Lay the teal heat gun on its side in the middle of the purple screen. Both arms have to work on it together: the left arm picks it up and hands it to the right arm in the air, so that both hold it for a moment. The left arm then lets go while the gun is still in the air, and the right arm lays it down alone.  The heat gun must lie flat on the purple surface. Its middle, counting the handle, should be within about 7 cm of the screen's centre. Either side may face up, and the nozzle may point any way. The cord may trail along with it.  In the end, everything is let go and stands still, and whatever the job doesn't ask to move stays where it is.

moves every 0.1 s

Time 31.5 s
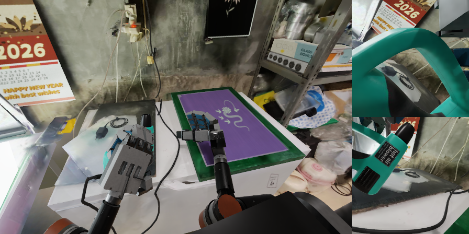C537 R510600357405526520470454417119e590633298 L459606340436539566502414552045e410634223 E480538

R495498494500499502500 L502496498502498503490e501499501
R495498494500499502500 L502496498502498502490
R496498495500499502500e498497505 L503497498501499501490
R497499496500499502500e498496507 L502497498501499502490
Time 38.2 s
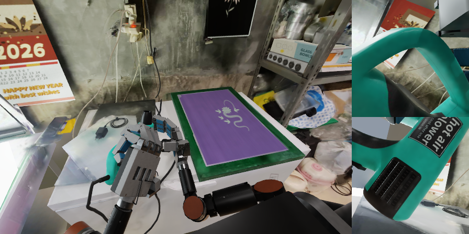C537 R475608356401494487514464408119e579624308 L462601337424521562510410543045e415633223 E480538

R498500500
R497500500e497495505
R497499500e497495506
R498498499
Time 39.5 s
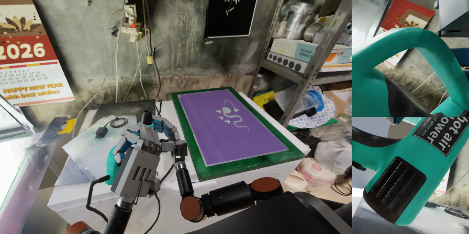C537 R473608355401494487514464408119e576622309 L462601337424521562510410543045e415633223 E480538

R500500500500500500460
R500500500500500500460
R500500500500500500460
R500500500500500500460
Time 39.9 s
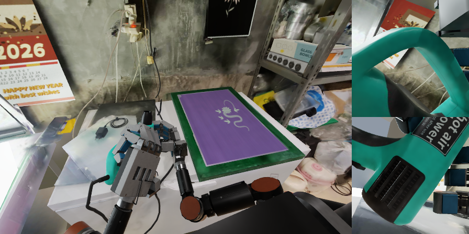C537 R473608356401494487514464408043e576622309 L462601337424521562510410543045e415633223 E480538

R500499500500500500466
R500499500500500500469
R500499500500500500469
R500499500500500500469
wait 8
L500504497500500500540
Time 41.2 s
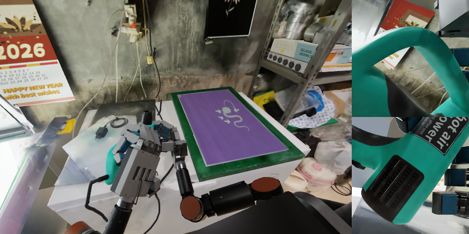C537 R473608356401494487514464408043e576622309 L462601337424521561510410543052e415633223 E480538

L499508494500500500540
L498510493500501500540
L498512493499501499540
L498511494499500499540
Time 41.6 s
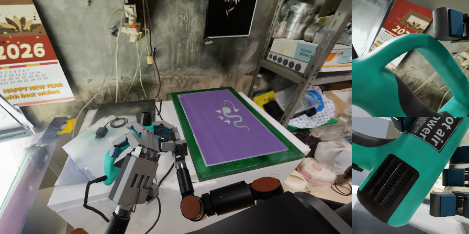C537 R473609356401495488513463408030e576622309 L461605334424521562509410543091e413634220 E480538

R500498499501499502471 L499509496499500500540
R500501501500499501487 L505504495500500500540
R500500501500500499489 L510499493500500500522e503499499
R500499500500500500489 L510499494499501500509e503498500
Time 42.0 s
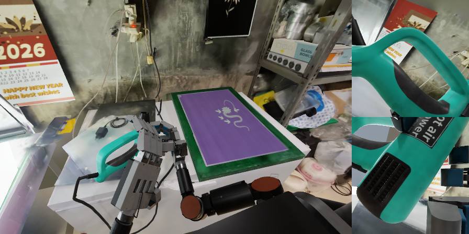C537 R473608356401495487514464408017e576622309 L463606331424521562510410543137e414634218 E480538

R501499500500500501489 L511498494
L511498492
L511498492
L511498492
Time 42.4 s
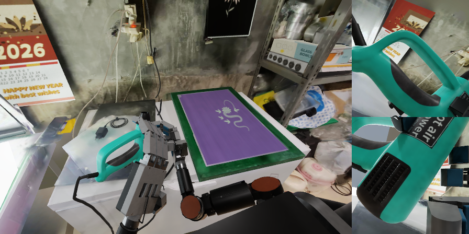C537 R473608356401494487514464408017e577622309 L468605328424521562510410543138e417634217 E480538

L510498492
L505499496
L502499495e498500501
L502498492e497501499
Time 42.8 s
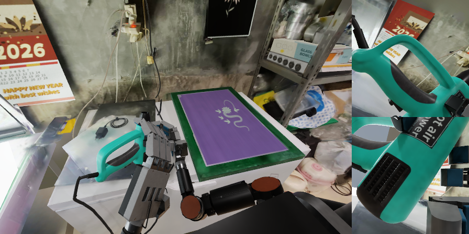C537 R473608356401494487514464408017e577622309 L470604325424522562510410543138e418634215 E480538

L502497492
L501497493
L501498493
L501499494
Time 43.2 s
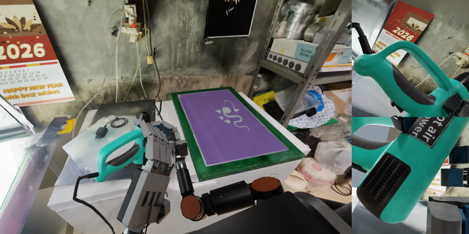C537 R473608356401494487515464408017e577622309 L470603322424522562510410543138e418634213 E480538

L501499495
L501499495
L501499495
L501499497
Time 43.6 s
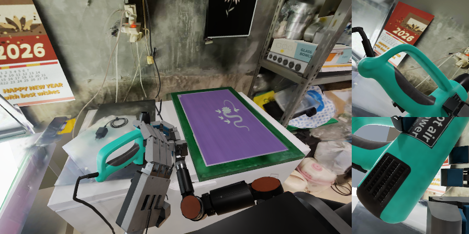C537 R473608356401494487515464408017e577622309 L470602320425522562510410543138e418634211 E480538

L501499497
L500499497
L500499497e496500503
L500499497e496500503
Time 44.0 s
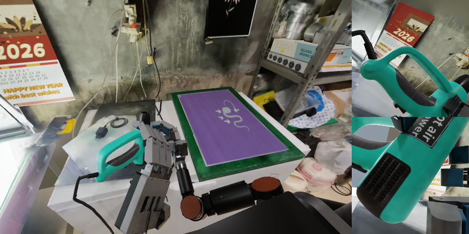C537 R473608356401494487515464408017e577622309 L470602319424522562510410543138e418635211 E480538

L501499498
L500499498
L500500498
L500500498
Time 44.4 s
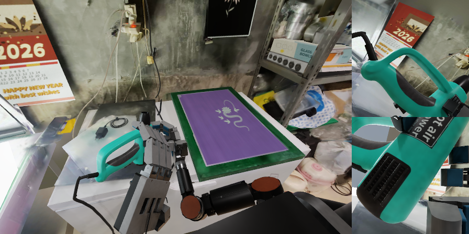C537 R473608356401494487515464408017e577622309 L470602318425522562510410543138e417635211 E480538

L500499497
L500499497
hold
L500500498
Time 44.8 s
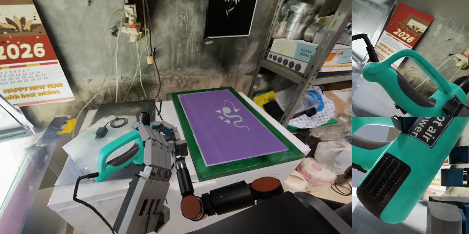C537 R473608356401494487515464408017e577622309 L470601317425522562510410543138e417635210 E480538

L500500498
L500500498
L500499498
hold
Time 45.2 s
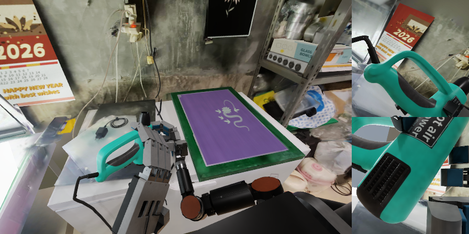C537 R473608356401494487515464408017e576622309 L470601316425522562510410543138e417635209 E480538

hold
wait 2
R500500501e500499500
R500499503500501499490e500499501
R501496506500502497490e500499502
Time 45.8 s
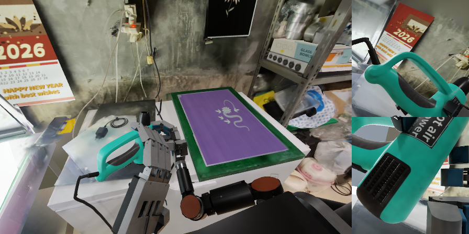C537 R473608357401496488513464408017e576622309 L470601316425522562510410543138e417635209 E480538

R502494509500503497490e501498503
R503493512501504497490e500498503
R504492514501504496490e501498504
R506491517500505495490e502497505
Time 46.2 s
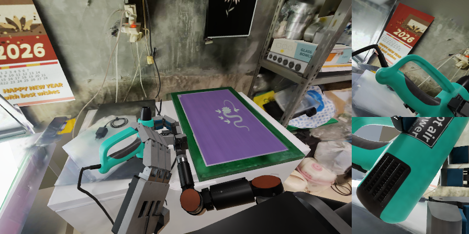C537 R475606363400503494504464407017e577621311 L470601316425522562510410543138e417635209 E480538

R507489519500506494490e501497505
R508488520500506493490e501496505
R510487522500507493490e501496506
R512486524500507493490e500495506
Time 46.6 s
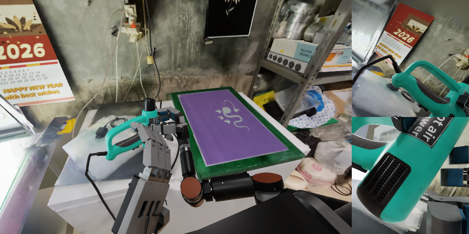C537 R478602371401513504492464407017e577620313 L470601316425522562510410543138e417635209 E480538

R513486525500507492490e501496506
R517486526499508492490e501495506
R519485526498508491490e501495507
R521485527498508491490e501495507
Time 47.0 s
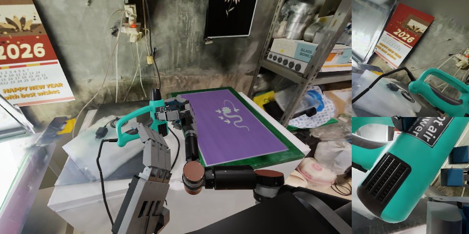C537 R487596384406530516473465410017e578618316 L470601316425522562510410543138e417635209 E480538

R523485527498509491490e501495507
R525486526497509490490e500494507
R528486524496508491490e502495507
R530486524496507491490e502496507
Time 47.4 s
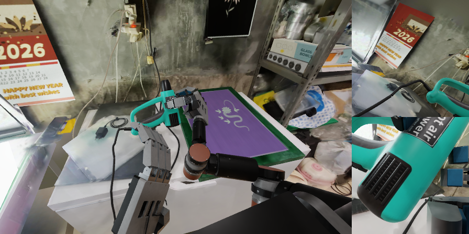C537 R499590395415547526456467417017e579616319 L470601316425522562510410543138e417635209 E480538

R532487523496507490490e502495507
R534488521495507490490e501495507
R535489520494507491490e501495506
R536490518494507491490e501495506
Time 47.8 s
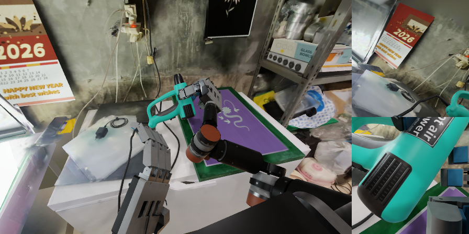C537 R515586404428563530441468426017e579614321 L470601316425522562510410543138e417635209 E480538

R537491515494506490490e502495506
R538492513494505491490e502496506
R539493512493505492490e502496505
R539495510493505492490e501495505
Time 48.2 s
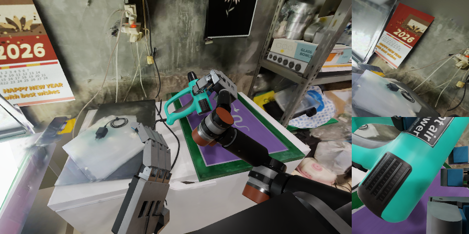C537 R532584410442576528430471434017e580612324 L470601316425522562510410543138e417635209 E480538

R537496507493504492490e501496505
R537497506493503492490e501496505
R536498505493502493490e501497504
R535499503493502493490e501497504
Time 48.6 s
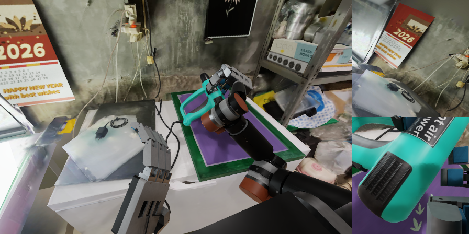C537 R549584412454587520424474441017e580611326 L470601316425522562510410543139e417635209 E480538

R533499501494502494490e501496504
R532500500494502494490e500497504
R530501500494501494490e500496503
R527502499494501495490e500497503
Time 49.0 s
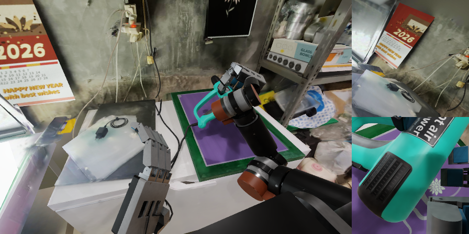C537 R564585411464593512420476446017e581610327 L470601316425522562510410543139e417635209 E480538

R525502498494501496490e500497503
R522501498495500496490e500497503
R519502498496500496490e500498502
R517502498497500497490e500499501
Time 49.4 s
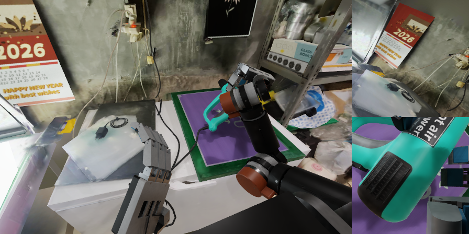C537 R573587410471595505418477448017e581609328 L470601316425522562510410543139e417635209 E480538

R514501498497500498490e500498501
R511501499498500498490e500498502
R507500499499500499490e500499501
R504500499e499498501
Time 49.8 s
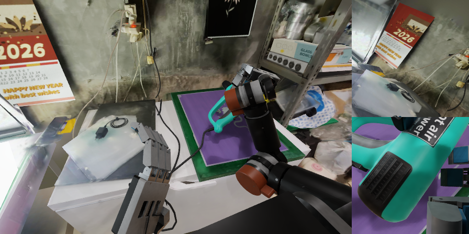C537 R578588409473596502417478449017e581609329 L470601316425522562510410543139e417635209 E480538

Re499499501
hold
hold
hold
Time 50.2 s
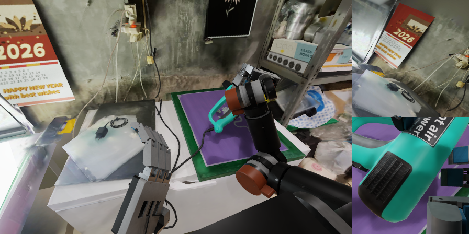C537 R578587409473596502417477449017e581608329 L470601316425522562510410543139e417635209 E480538

hold
R501504505498500499490
R502508509496500498490
R503508509496500499490
R503507508497499499490e517495509
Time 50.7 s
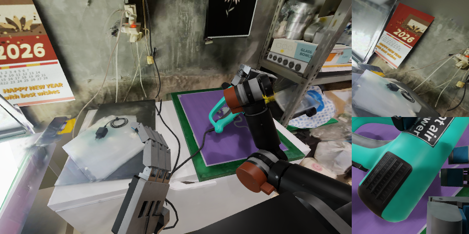C537 R578591413474597497417476449017e582607330 L470601316425522562510410543139e417635209 E480538

R503507508496499499490e520495510
R506508509496500497490
R504508510496500498490
R503509510496500499490
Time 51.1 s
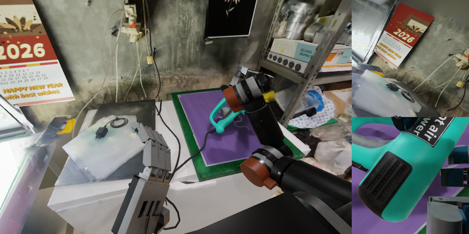C537 R580595417477597491417475450017e587605333 L470601316425522562510410543139e417635209 E480538

R504508509496500499490
R504509509496500498490e511494506
R503507508497500499490e511494506
R505507507497500498490
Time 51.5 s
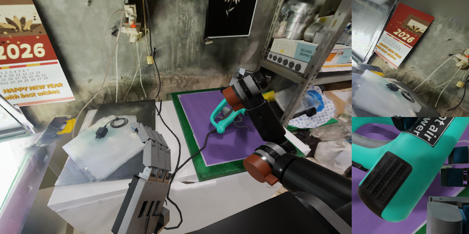C537 R581598420478596485417474451017e590603335 L470601316425522562510410543139e417635209 E480538

R504509508497500499490
R504510508497500499490
R504510508497500499490
R504510508497500499490
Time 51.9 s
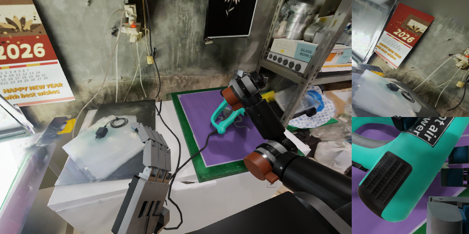C537 R583603424480596481416473452017e591602336 L470601316425522562510410543139e417635209 E480538

R504510508497500499490
R504510508497500499490
R504508506497500499490e507496503
R504509504e509501501
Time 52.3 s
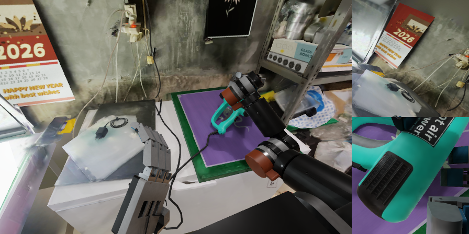C537 R584607427481595477416472453017e593601337 L470601316425522562510410543139e417635209 E480538

R505511503
R504512501
R504511501
R503510502
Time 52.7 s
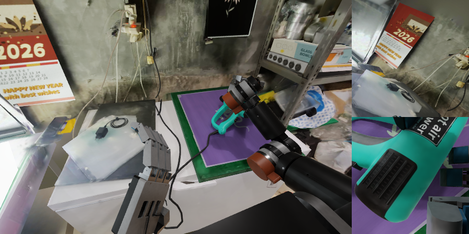C537 R586612428481595477416472453017e595603336 L470601316425522562510410543139e417635209 E480538

R503509501
R503508501
R503507501
R502506501
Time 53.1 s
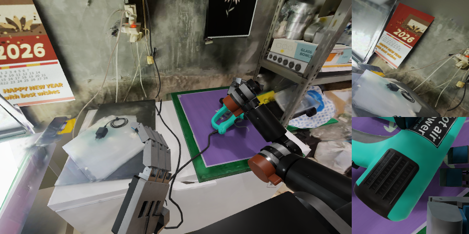C537 R587615429481595477416472453016e596605335 L470601316425522562510410543139e417635209 E480538

R502506501
R502504500
R501503499
R501504500
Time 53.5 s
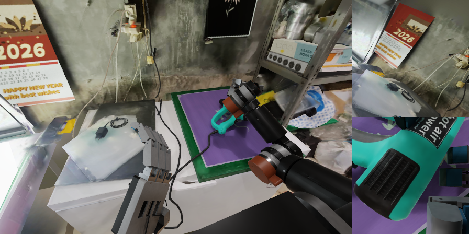C537 R587616429481595477416472453016e596606335 L470601316425522562510410543139e417635209 E480538

R501505500
R501505500
R501504500
R501503500
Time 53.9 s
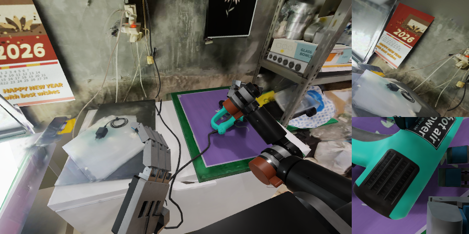C537 R587618429481595477416472453015e596606334 L470601316425522562510410543139e417635209 E480538

R501503500
R501503500
R501503500
R501502500
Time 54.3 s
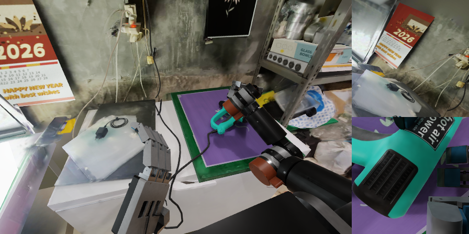C537 R587619429481595477416472453014e597607334 L470601316425522562510410543139e417635209 E480538

R501503500
R501503500e506501500
R501503500e506501500
R502504500
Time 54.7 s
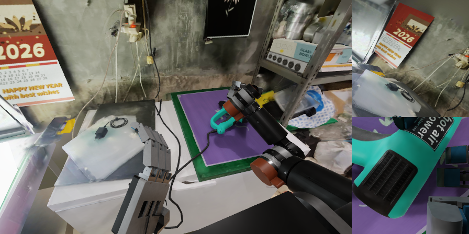C537 R587619430480595477416472453014e598607334 L470601316425522562510410543139e417635209 E480538

R502505499
R502506499
R501506500
R501506500
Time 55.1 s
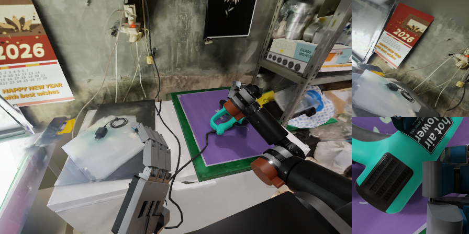C537 R588619429481595477416472453000e598607334 L470601316425522562510410543139e417635209 E480538

R502505501e502504497
R500500500500500500500 B500500500
R500500500
R499495500
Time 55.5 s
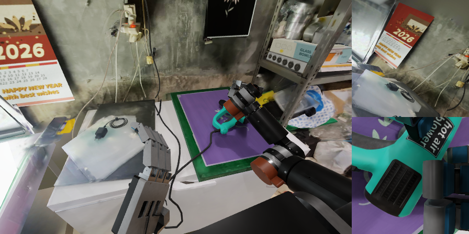C537 R588618430481596478416472453000e598606335 L470601316425522562510410543139e417635209 E480538

R499491499
R499494499
hold
hold
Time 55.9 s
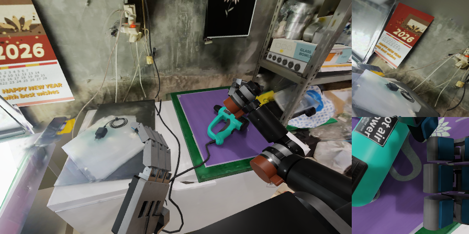C537 R587616429481596478416472453000e598605335 L470601316425522562510410543139e417635209 E480538

hold
hold
R500494500
R499488499
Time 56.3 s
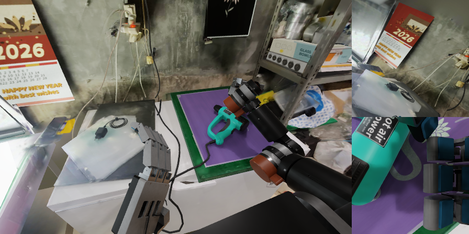C537 R587614429481595477416472453000e597604336 L470601316425522562510410543139e417635209 E480538

R499486499
R499486500
R499485500
R500491499
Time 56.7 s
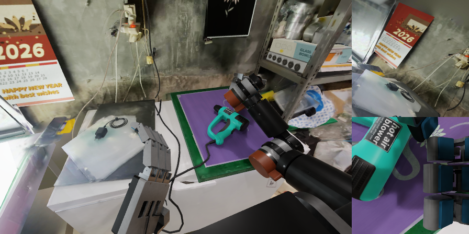C537 R587609429481595477416472453000e596601338 L470601316425522562510410543139e417635209 E480538

R498493497
R496490495
R496487495
R496487494
